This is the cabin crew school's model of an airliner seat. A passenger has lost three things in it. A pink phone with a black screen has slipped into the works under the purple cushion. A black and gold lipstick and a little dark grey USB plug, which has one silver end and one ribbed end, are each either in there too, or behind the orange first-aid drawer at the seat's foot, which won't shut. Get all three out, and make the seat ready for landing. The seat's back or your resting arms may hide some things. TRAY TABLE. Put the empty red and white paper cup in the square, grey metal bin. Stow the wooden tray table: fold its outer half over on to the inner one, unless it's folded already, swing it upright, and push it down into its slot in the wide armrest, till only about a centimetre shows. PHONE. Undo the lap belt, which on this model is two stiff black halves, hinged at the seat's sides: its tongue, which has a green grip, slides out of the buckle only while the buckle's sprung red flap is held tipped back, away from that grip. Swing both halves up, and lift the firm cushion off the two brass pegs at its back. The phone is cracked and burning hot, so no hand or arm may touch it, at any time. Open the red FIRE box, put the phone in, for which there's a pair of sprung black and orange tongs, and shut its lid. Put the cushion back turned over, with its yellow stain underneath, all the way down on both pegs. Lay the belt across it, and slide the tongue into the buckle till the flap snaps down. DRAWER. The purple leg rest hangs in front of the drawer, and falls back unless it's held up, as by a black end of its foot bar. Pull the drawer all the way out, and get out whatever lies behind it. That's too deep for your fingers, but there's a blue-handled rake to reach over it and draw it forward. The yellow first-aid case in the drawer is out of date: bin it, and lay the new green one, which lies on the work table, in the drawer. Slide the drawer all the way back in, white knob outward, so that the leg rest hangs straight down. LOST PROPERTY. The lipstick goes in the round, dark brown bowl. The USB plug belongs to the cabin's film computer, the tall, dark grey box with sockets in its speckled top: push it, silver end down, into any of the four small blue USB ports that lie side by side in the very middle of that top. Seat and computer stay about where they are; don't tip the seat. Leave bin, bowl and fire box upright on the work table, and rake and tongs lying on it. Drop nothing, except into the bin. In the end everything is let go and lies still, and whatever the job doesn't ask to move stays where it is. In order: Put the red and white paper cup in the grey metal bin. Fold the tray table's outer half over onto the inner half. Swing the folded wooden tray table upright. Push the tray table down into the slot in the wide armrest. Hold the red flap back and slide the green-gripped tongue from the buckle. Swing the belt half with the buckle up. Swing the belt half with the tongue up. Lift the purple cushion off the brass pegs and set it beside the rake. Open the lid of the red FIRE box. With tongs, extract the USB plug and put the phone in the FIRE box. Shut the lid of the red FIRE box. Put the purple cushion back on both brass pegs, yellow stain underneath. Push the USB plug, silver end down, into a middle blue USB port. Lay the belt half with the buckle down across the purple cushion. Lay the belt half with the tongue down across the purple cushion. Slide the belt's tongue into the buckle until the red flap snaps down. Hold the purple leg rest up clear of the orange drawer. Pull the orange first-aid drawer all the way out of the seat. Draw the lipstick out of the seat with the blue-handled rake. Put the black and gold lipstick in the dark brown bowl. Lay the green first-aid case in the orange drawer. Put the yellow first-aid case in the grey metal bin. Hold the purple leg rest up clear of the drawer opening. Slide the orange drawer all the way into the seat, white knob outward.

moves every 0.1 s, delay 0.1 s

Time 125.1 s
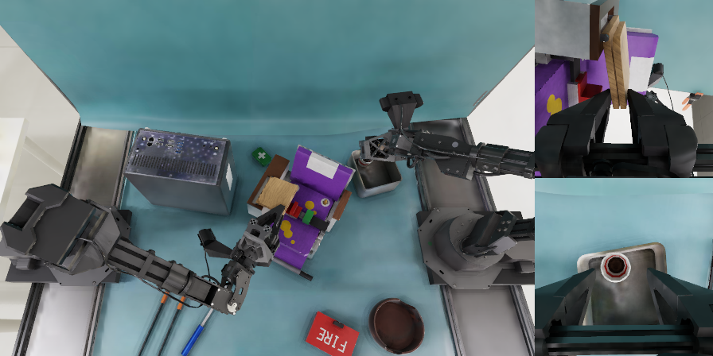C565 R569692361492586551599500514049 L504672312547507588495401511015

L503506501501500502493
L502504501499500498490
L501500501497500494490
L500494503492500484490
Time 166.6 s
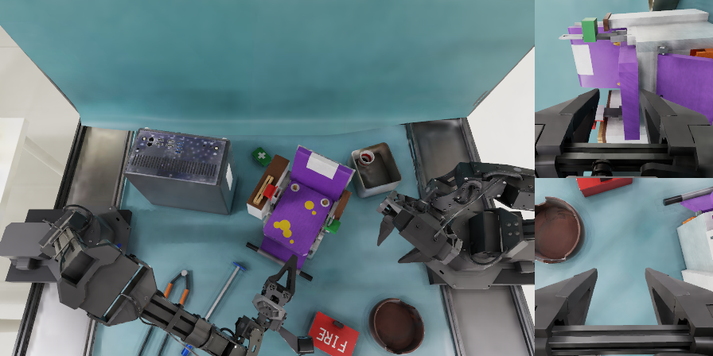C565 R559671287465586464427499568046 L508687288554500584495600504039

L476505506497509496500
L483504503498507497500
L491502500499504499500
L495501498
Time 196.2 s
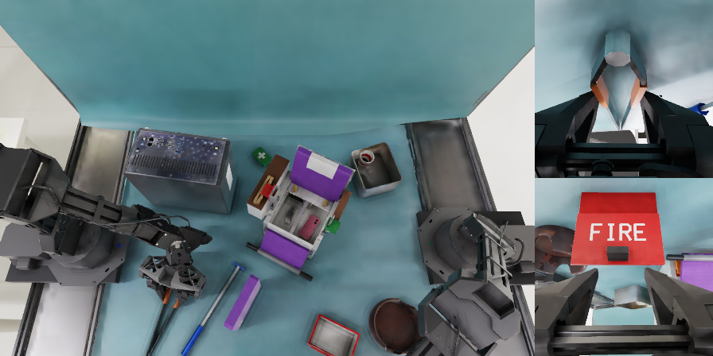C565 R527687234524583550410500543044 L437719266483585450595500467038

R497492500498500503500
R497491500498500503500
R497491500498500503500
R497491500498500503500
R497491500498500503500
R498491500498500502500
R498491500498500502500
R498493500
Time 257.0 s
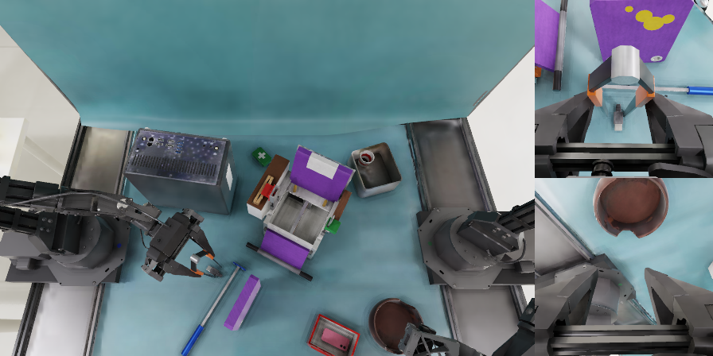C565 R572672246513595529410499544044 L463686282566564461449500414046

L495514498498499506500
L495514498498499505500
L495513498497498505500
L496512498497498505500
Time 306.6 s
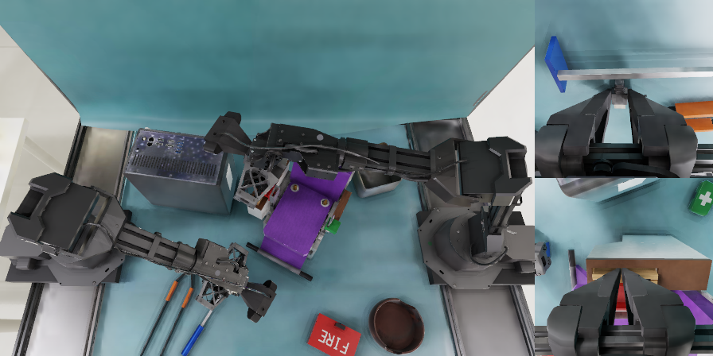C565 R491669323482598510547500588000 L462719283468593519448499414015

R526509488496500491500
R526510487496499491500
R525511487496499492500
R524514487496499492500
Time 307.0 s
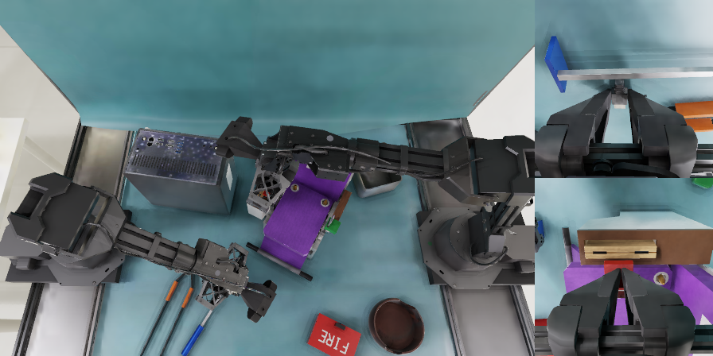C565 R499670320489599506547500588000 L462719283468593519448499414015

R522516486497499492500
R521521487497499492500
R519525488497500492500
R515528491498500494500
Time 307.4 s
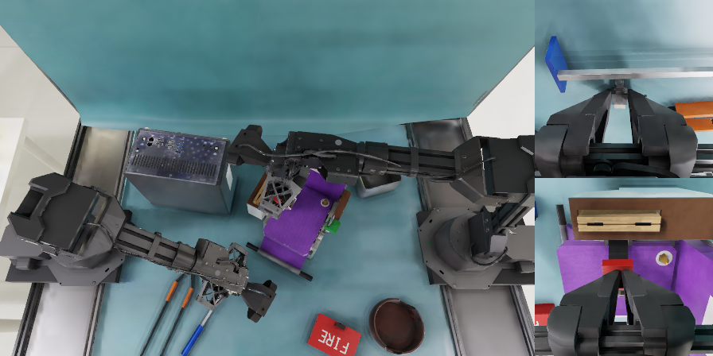C565 R505673317495600503548500588000 L462719283468593519448499414015

R511528493498499495500
R507526495499499496500
R504526496499499496500
R502524498499499496500
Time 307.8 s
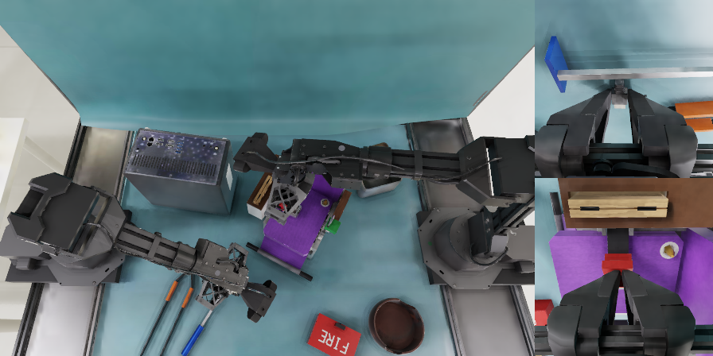C565 R508676316496600502548501588000 L462719283468593519448499414015

R501522498499499496500
R500515498500499497500
R499508499500499497500
R499494499500499497500
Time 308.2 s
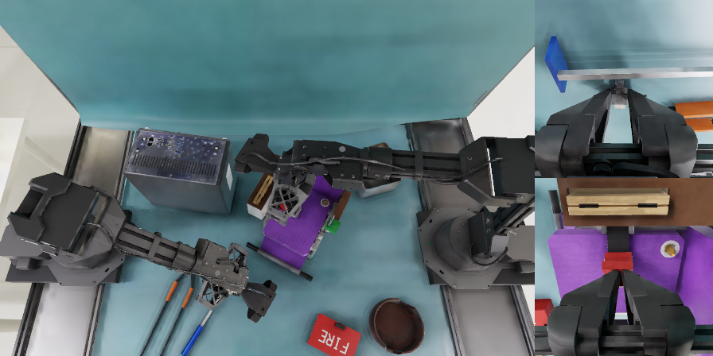C565 R508676315496600501548501588000 L462719283468593519448499414015

R498478499
R508469494
R518466490
R532465482
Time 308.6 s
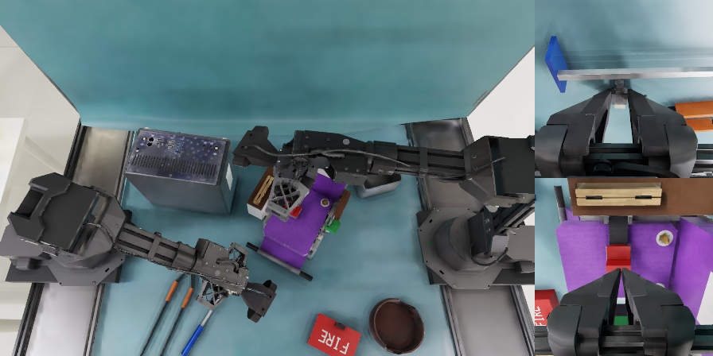C565 R510666314498600501548500588000 L462719283468593519448499414015

R540466477
R548482473500499497500
R551498473499499496500
R546513476499499495500
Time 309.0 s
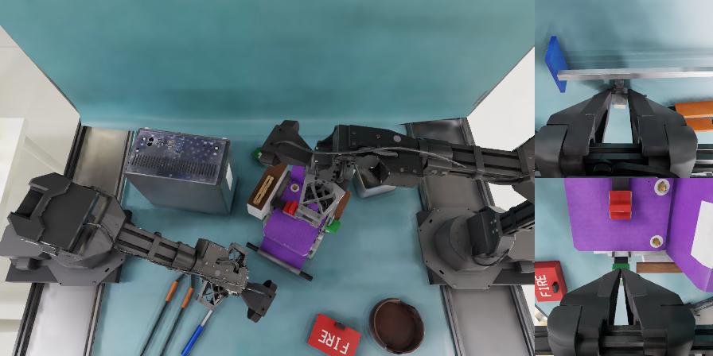C565 R525654306495600501548501588000 L462719283468593519448499414015

R540521479500499496500
R523532488500499496500
R509537494500499496500
R500541500500500495500
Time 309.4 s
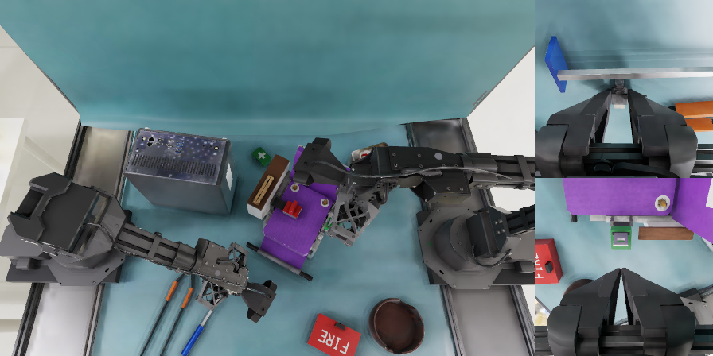C565 R534660301495600501547502588000 L462719283468593519448499414015

R498543502500500495500
R499541502500500495500
R500539502500500494500
R501533502500500494500
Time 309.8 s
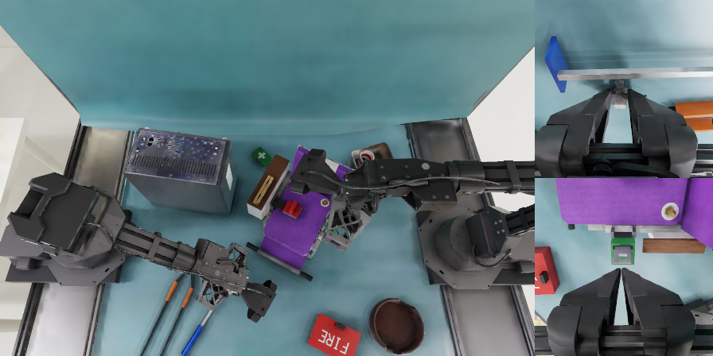C565 R532668301494600501547502588000 L462719283468593519448499414015

R502531502500500494500
R503527502500499495500
R503525502500500495500
R503521502500500494500
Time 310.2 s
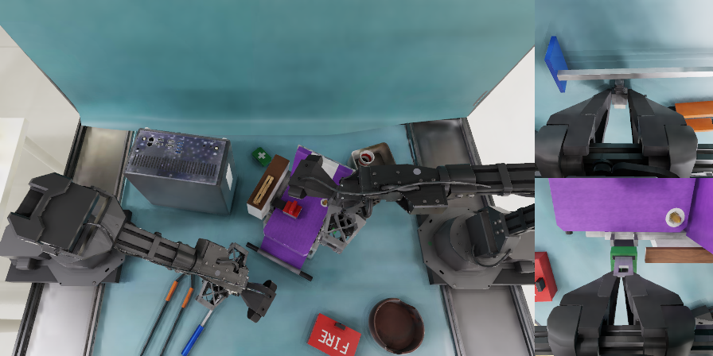C565 R532672301494600501547502588000 L462719283468593519448500414015

R504519502500500494500
R504517502500500494500
R504516502500500494500
R509508500500500494500
R513500497500500494500
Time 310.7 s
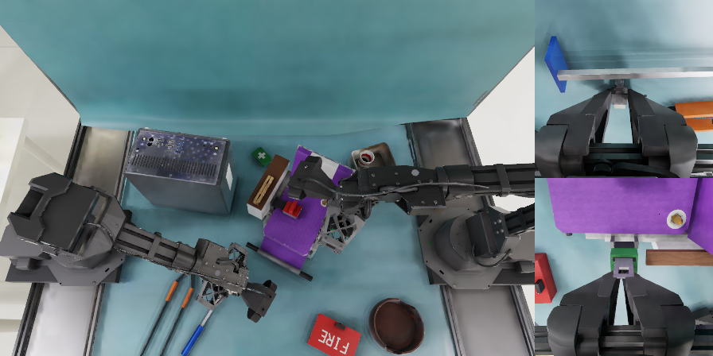C565 R532673301495600501547502588000 L462719283468593519448499414015

R515495496500499495500
R513492495500499496500
R508499496500499496500
R504504496500499496500
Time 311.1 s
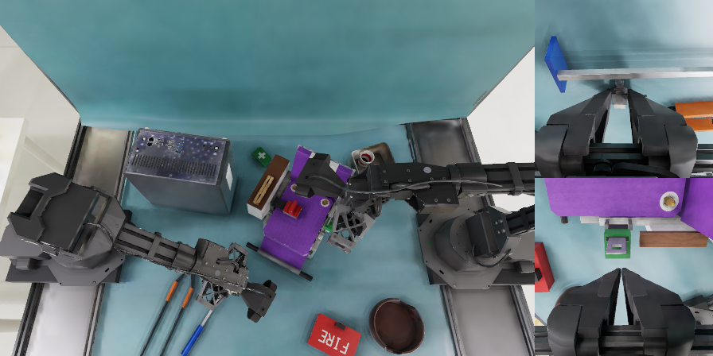C565 R537669300497600501547501588000 L462719283468593519448500414015

R501506497
R500506498
R500506498
R500506498
R500506498
R500506499
R499506498
R499506498
R500507498
R500507498
R500507498
R500507498
R500507498
R500507498
R500507499
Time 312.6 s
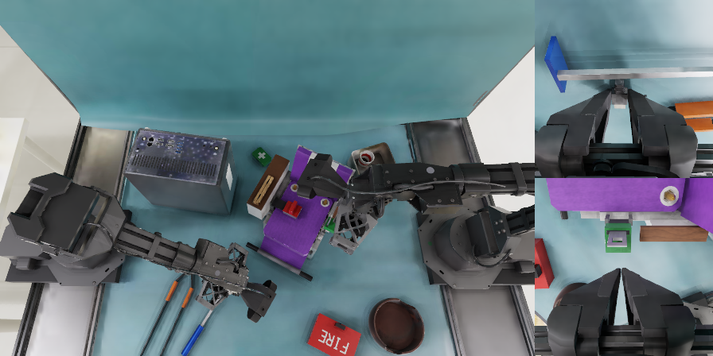C565 R537669300497600501547500588000 L462719283468593519448500414015

R500506500
R500505500
R500504500
R500504500
R500504500
R500504500
R500504500
R500504500
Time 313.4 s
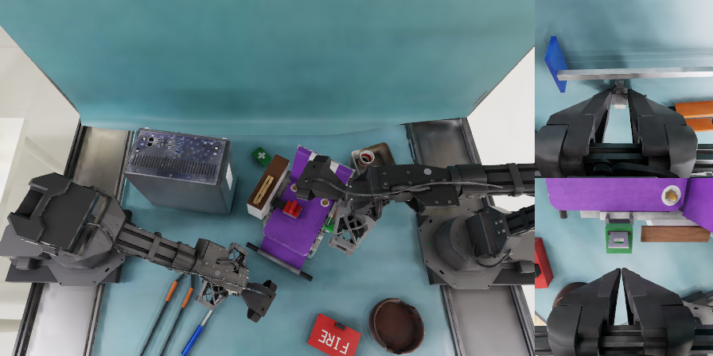C565 R537669300499600501547500588000 L462719283468593519448499414015

R500503500
hold
hold
hold
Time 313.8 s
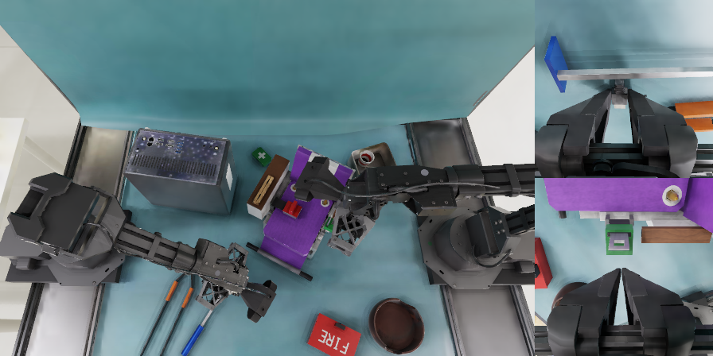C565 R537670300499600501547500588000 L462719283468593519449499414015

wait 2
L500493500
L500486500
L500469503501498499490
L501453505503497497490
L499440517509488491490
L498433527514479485490
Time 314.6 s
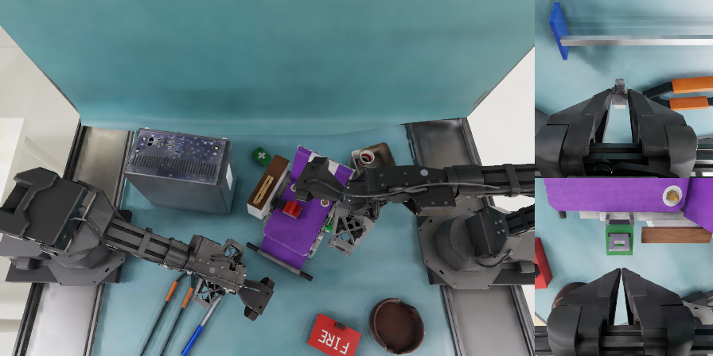C565 R537670300499600501547500588000 L460707285468592522453504412015

R497500502 L497430537517472479490
R494500503 L497431544519469475490
R486498506 L497434547518468472490
R481497509 L497437547517468471490
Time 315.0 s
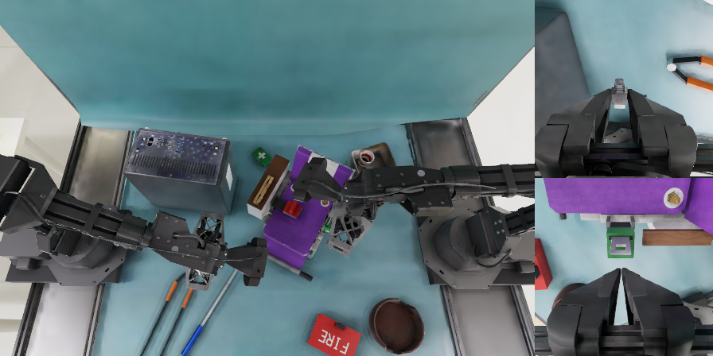C565 R535671300500600501546499589000 L460684298485593533492532406015

R478497512 L496442548517468469490
R478498513 L494446549517467469490
R479500513 L491452552516467470490
R480502513 L489457554516467470490
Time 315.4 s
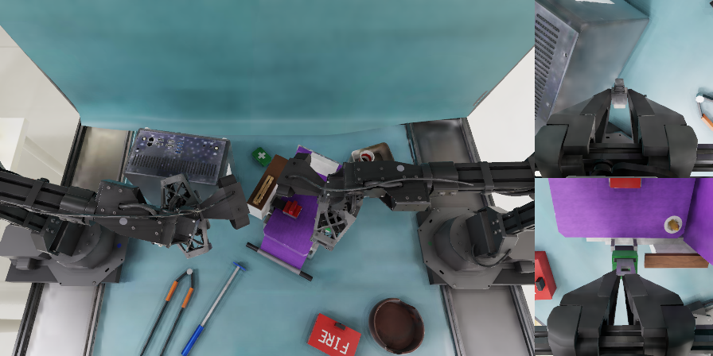C565 R527671303500600501546499589000 L458665313503588547543542420015

R481504513 L487463558518467471490
R482506513 L486467560519468471490
R484510512 L484472564521469472490
R485512511 L482476567523469473490
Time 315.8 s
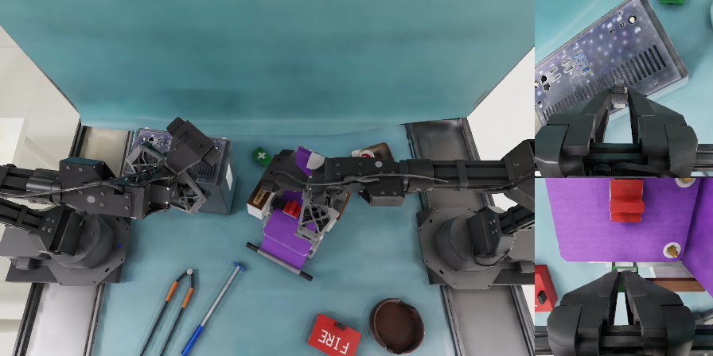C565 R522674306501600501546499589000 L453654333509574567583531455015

R488513509 L485486558521475478490
R490514508 L488495548518482484490
R493511507 L493507529512491492490
R496508506 L497514516507496496490
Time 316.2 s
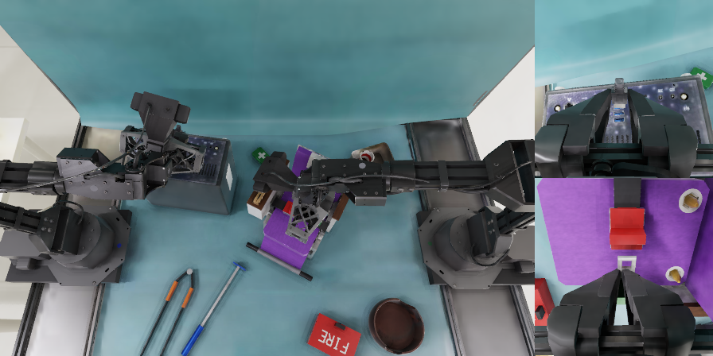C565 R518680308500600501546499589000 L448652349505557582597516483015

R499503505 L500514508503499499490
R501501504 L501511505
R503500503 L501505505
R505501503 L500502505
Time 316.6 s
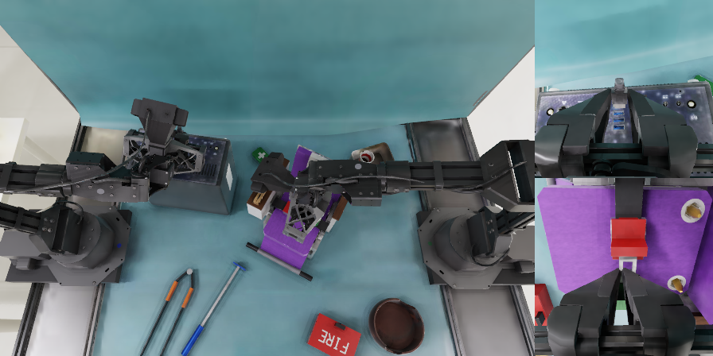C565 R517681308499600501546500589000 L448657350506557582597515482015

R508501501 L500499505
R511501500 L500499505
R512500498 L500499505502498501490
R513500497 L500499505502498501490
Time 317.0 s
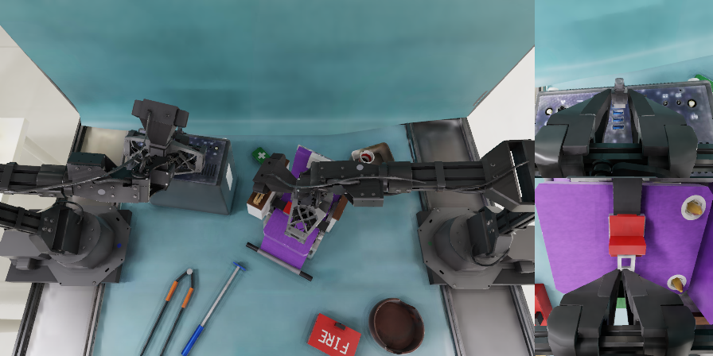C565 R519682308499600501546500589000 L448657350506557582597516482015

R512501497 L500499505
R510499498 L501498505
R507496499 L501498505
R506496499 L501497505
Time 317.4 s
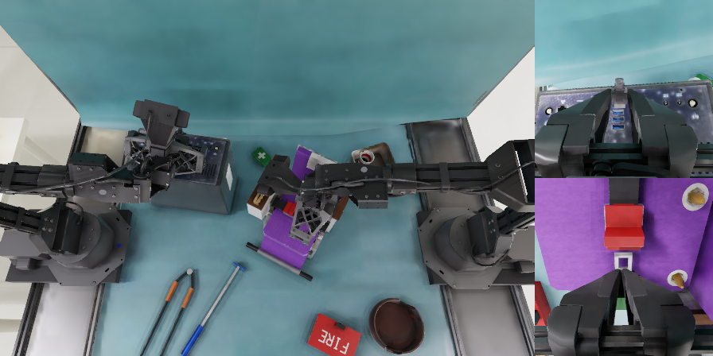C565 R520683307499600501547499588000 L448657350505557582597516483015

R506496499 L501497505
R506496499 L501497505
R504497499 L501497505
R502499500 L501497505
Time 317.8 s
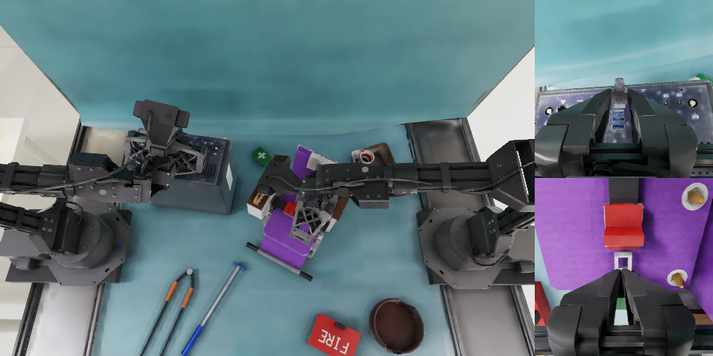C565 R521683307499600501547500588000 L448657350505557582597516483015

R499501502 L501497505
R497504503 L501497505
R496505504 L501497505
R495505503 L501497504
